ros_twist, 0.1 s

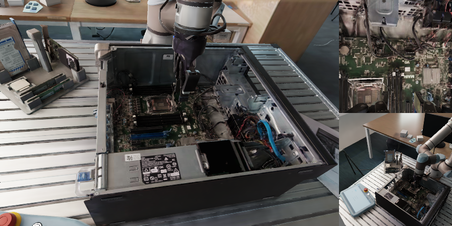R 388 -15 127, 19 0 -98, 98 -1 19, 40. Camera 766 -171 493, -63 22 -75, 19 97 13

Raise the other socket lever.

twist: {linear: {x: 0.009, y: -0.069, z: 0.026}, angular: {x: 0.00, y: 0.00, z: 0.00}}
gripper: {position: 0.040}
